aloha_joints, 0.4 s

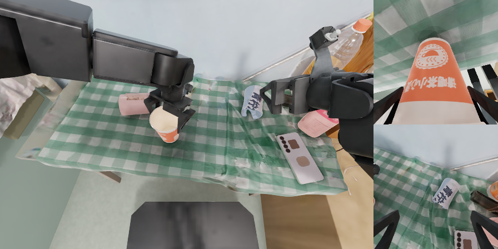R joints -18 41 31 -136 -29 -37 77, 486 -200 226, 72 19 -67, 26 -97 0, 99. L joints 79 -17 -111 92 103 42 -83, 471 84 94, -39 21 -89, -52 -86 2, 87. Torso joints 116. Base. Camera 220 23 521, 50 0 -87, 0 -100 0
[1.379, -0.300, -1.934, 1.599, 1.796, 0.735, -1.447, 0.87, -0.306, 0.721, 0.549, -2.368, -0.499, -0.640, 1.351, 0.99, 0.116, 0.000, 0.000, 0.000]

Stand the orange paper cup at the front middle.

[1.398, -0.279, -1.984, 1.576, 1.823, 0.716, -1.407, 0.81, -0.306, 0.721, 0.549, -2.368, -0.499, -0.640, 1.351, 0.99, 0.116, 0.000, 0.000, 0.000]
